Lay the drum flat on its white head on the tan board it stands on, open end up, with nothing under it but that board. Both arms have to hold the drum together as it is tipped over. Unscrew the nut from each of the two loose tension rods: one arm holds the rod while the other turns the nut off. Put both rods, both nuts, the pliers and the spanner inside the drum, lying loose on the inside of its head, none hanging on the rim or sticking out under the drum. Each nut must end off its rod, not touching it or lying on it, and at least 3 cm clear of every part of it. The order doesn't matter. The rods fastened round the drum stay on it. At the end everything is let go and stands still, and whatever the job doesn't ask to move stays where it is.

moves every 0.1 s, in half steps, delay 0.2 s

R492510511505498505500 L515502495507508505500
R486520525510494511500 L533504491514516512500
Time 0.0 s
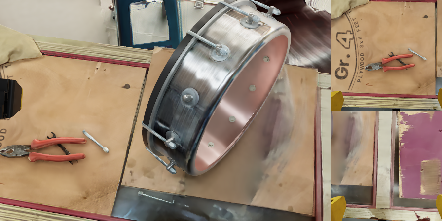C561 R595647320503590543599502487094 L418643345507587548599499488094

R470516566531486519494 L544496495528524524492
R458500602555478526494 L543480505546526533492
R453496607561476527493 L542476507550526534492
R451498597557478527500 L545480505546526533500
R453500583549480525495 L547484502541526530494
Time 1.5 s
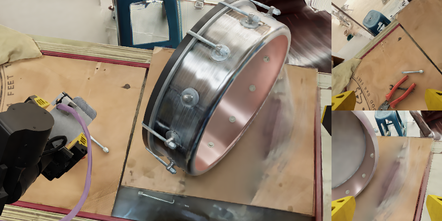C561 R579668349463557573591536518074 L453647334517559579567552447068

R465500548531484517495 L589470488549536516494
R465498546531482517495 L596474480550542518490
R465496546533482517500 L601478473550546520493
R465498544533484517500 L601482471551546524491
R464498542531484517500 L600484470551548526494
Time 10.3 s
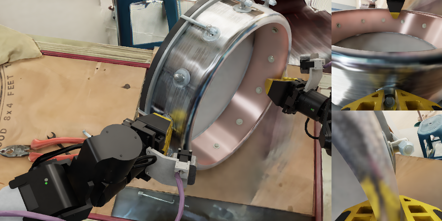C561 R554692381432527569569555547015 L498652334557543570491588453011

R530408485495504483490 L492458524483508470491
R532406485495504483490 L494460523481508469491
R534406484495506483490 L496462525479510469491
R536404482495506481490 L498466527478510467491
R538404482495508481490 L500470526476510465491
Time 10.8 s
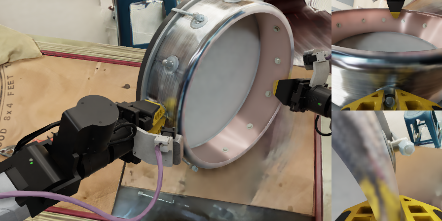C561 R558691378440546565578552536015 L494652340565544561500581441011

R537404480493508479490 L503476528474512464491
R538404482492510477490 L503478530474512464491
R539406479490512475490 L505486532472514462491
R537406478490512475490 L505490532470514462491
R535408478488512474490 L507496533469514460491
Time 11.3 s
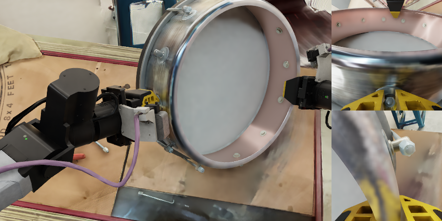C561 R564689374451567556587545522015 L492655347575544549508567426011

R531410481488512474490 L507502533467514461491
R527414490490512475490 L506508538469514460491
R522422498490512477490 L504512540470512462491
R514438500489512480490 L504524540468512465491
R510450498484512478490 L504530538466512467491
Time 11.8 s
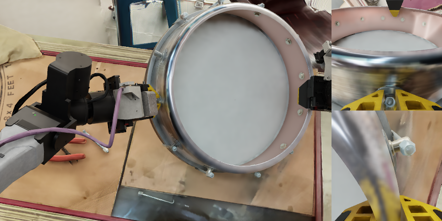C561 R572688367471587540595530505015 L492664354587540531512543411011

R507456495482512479490 L506536536464512467491
R505458493481514481490 L507538533464512467491
R505462491481514481490 L509540531465512469491
R502464489481514483490 L511540529463512470491
R500466488483514484490 L510532523465512473491
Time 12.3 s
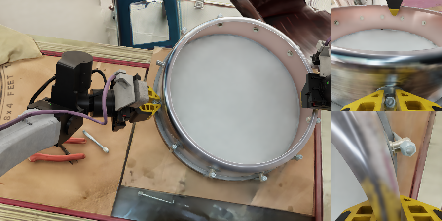C561 R576692364488597519599514493015 L492680361594531516511517402011

R496466488486514486490 L509526521468510477491
R494462489490512491490 L509510517474510480491
R495458493497512492490 L511496516481508483491
R495458493504510497490 L510484513488506486491
R495462493506508499490 L510482509492506489491
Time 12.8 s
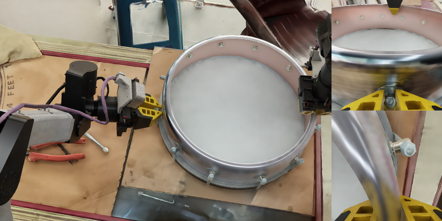C561 R577697363498600502599502488015 L492694365597523507508497400011

R493472493506508501490 L509486507492504491491
R493480493506508501490 L509492507492504491491
R493488493506508501490 L509496505493504493491
R493494493505506503490 L509498505493504493491
R495498493505506503490 L511500502493502495491
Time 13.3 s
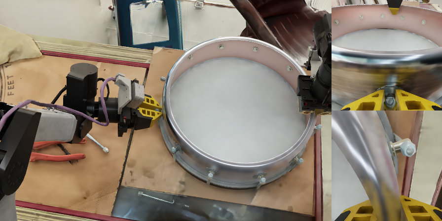C561 R577697363501600501599499487015 L492697365598520505506496400011

R495504493503506504490 L511502502493502495491
R497510492503506504490 L510506500493502497491
R496514490500506502490 L510508500493502497491
R496518490498506502490 L512510500493502497491
R496516490496506503490 L512508500493502497491
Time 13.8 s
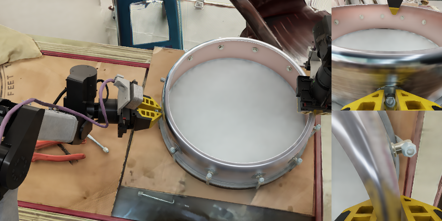C561 R576698363501600505599500486015 L492699366598519505506495400011

R498516490496506503490 L512508500494502499491
R498516490496506503490 L512508500494502499491
R498516490496506503490 L510508500494502499491
R496516490496506503490 L510508500492502499491
R498516490496506503490 L512508500492502501491
